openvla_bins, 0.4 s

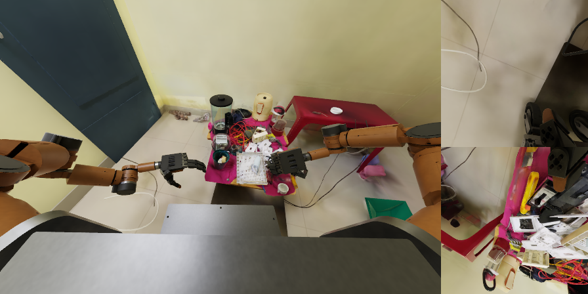R 384 127 824, 15 12 98, 93 32 -18, 61, tips -95 -71 152, -110 -134 154, -86 -152 152, -37 -90 42, -19 -109 34. L -222 205 788, 14 86 48, 63 -46 63, 148, tips -95 49 166, -180 205 118, -156 228 114, -37 90 39, -18 109 34. Base. Camera 782, 0 -67 -74

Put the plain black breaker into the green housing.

128 129 131 128 128 128 102 128 128 128 128 128 128 128 128 128 128 128 128 128 128 128 127 129 128 130 128 129 250 128 128 128 128 128 128 128 128 128 128 128 128 128 128 128 128 128 128
